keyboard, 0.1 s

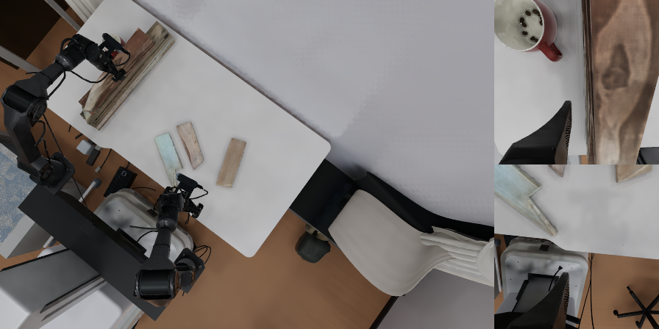R -227 1249 -36, 1 100 -2, 89 -2 -46, 99. L -517 1254 468, 1 100 3, 78 1 -63, 98. Camera 1443, 0 100 8, 100 0 0

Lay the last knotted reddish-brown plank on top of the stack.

L> a6 r11 s17 i3 l2
